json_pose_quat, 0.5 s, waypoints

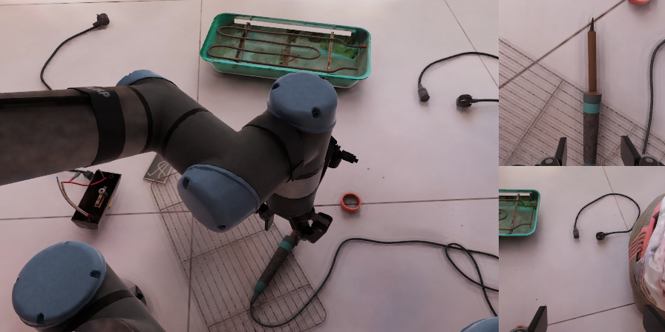R 375 -337 432, 50 1 -86, 1 -100 0, 87. L 180 3 109, 0 0 -100, -35 -94 0, 53. Camera -126 4 715, 58 11 -81, 19 -98 0
{"right": {"position": [0.375, -0.337, 0.432], "rotation": [0.002, -0.965, -0.007, -0.261], "gripper": 0.087}, "left": {"position": [0.180, 0.003, 0.109], "rotation": [0.001, 0.984, -0.176, -0.002], "gripper": 0.053}}

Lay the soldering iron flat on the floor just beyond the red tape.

{"left": {"position": [0.171, 0.002, 0.029], "rotation": [0.002, 0.984, -0.175, -0.001]}}
